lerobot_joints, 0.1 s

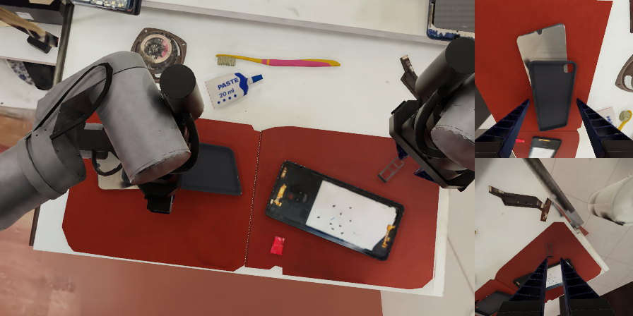R joints -50 -67 48 -110 -75 85 9, 324 -247 60, 1 -1 -100, -73 -68 0, 25. L joints -51 31 -46 -100 53 99 -56, 335 73 22, 0 0 -100, 99 -13 0, 89. Camera 186 -13 962, 16 0 -99, -1 -100 0
{"right_j1.pos": -50.2, "right_j2.pos": -66.8, "right_j3.pos": 48.0, "right_j4.pos": -110.0, "right_j5.pos": -75.3, "right_j6.pos": 85.1, "right_j7.pos": 8.7, "right_grip.pos": 24, "left_j1.pos": -50.9, "left_j2.pos": 31.4, "left_j3.pos": -45.8, "left_j4.pos": -99.7, "left_j5.pos": 53.4, "left_j6.pos": 99.5, "left_j7.pos": -55.8, "left_grip.pos": 86}

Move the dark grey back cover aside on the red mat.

{"right_j1.pos": -50.2, "right_j2.pos": -66.8, "right_j3.pos": 48.0, "right_j4.pos": -110.0, "right_j5.pos": -75.3, "right_j6.pos": 85.1, "right_j7.pos": 8.7, "right_grip.pos": 25, "left_j1.pos": -53.0, "left_j2.pos": 33.4, "left_j3.pos": -49.1, "left_j4.pos": -99.7, "left_j5.pos": 56.0, "left_j6.pos": 96.8, "left_j7.pos": -57.6, "left_grip.pos": 83}
